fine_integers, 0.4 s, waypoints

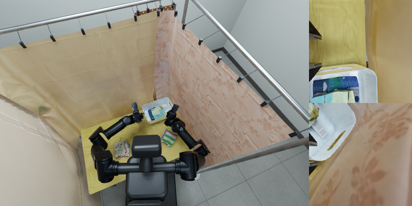R 526 -229 172, 66 -27 -70, -47 -87 -12, 27. L 487 86 163, 38 -1 -92, 26 -96 12, 39. Camera -88 -40 1470, 49 -1 -87, -2 -100 0
52627,-22943,17223,27149,-7616,11825,2665,48675,8614,16337,29822,4394,5939,3940

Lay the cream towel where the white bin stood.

52623,-22921,17208,27155,-7617,11820,2638,36603,19102,12639,30169,3145,3400,3964
